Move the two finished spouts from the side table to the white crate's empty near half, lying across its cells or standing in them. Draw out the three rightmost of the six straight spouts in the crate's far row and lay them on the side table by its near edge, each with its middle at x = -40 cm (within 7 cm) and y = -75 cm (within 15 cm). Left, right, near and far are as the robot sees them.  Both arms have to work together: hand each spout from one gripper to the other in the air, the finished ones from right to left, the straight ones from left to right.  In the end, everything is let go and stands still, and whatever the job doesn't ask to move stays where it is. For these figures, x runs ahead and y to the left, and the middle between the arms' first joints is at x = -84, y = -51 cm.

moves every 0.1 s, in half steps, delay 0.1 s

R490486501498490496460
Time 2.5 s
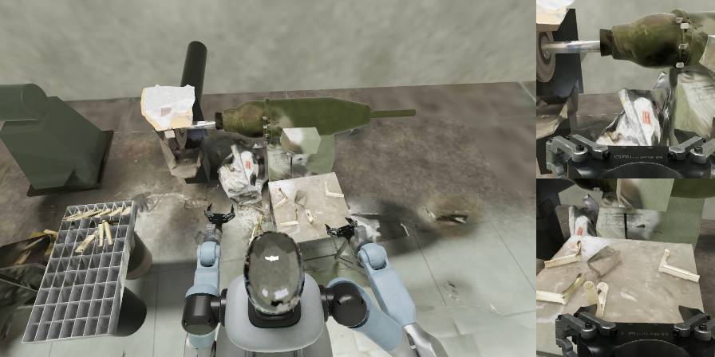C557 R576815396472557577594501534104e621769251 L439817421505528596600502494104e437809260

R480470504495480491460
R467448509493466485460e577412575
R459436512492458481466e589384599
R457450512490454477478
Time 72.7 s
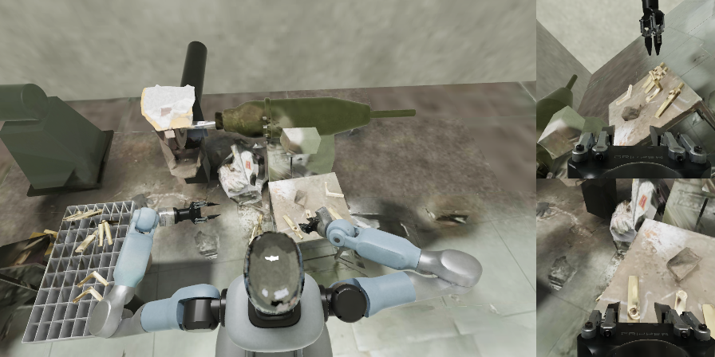C557 R537798386466579551583500555045e641720306 L445780393588533533504565424046e371763278

hold
hold
hold
hold
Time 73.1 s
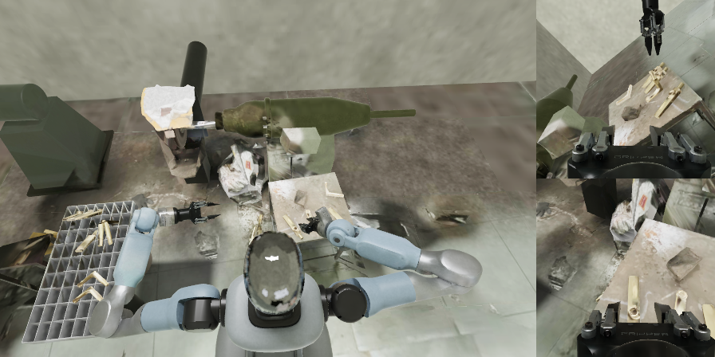C557 R537798386466579551583500555045e641720306 L445780393588533533504565424046e371763278

done
